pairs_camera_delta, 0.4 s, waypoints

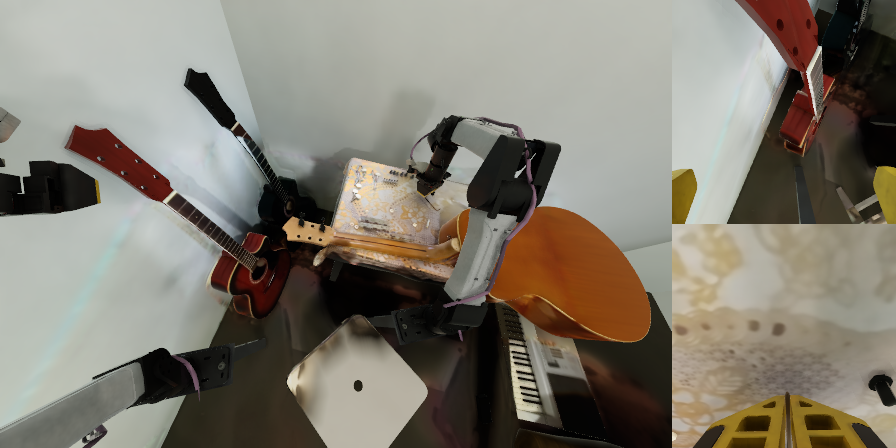R 328 -112 697, 2 60 80, 85 -43 31, 2. L -416 -38 271, -17 1 99, 98 -11 17, 94. Camera 567, 9 -46 -88

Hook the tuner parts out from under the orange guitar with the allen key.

R: position x=-1 y=+10 z=+13 rotation rx=-3.2 ry=+0.7 rz=-0.9 grip=-2 | L: position x=+0 y=+0 z=+0 grip=+1
